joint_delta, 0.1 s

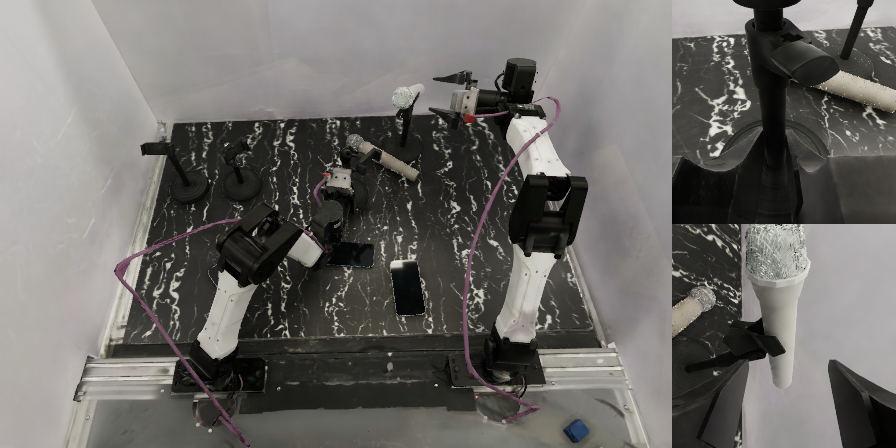R joints -6 126 113 -11 -73 -79, 579 -209 273, 36 92 -14, 56 -9 83, 66. L joints -41 128 57 71 -27 -3, 462 6 88, 97 -24 0, -24 -97 7, 15. Camera -176 27 962, 51 1 -86, -2 -100 -2

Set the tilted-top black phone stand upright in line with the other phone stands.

R500500500500500500501 L523494483527418514485
